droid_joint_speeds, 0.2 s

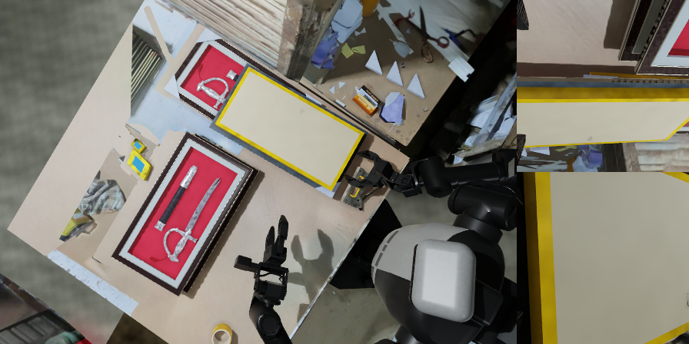R joints 53 -42 4 -143 -46 22 -40, 259 -252 71, 70 -4 -71, -6 -100 -1, 92. L joints -21 56 -30 -108 133 44 26, 419 79 197, 30 -77 -56, -2 -59 81, 92. Camera 555 17 1343, 1 -5 -100, -87 -49 2

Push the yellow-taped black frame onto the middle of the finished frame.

[0.00, 0.00, 0.00, -0.01, 0.00, 0.00, 0.00, 0.00, 0.01, 0.01, 0.00, -0.01, 0.00, 0.00, 0.00, 0.00]
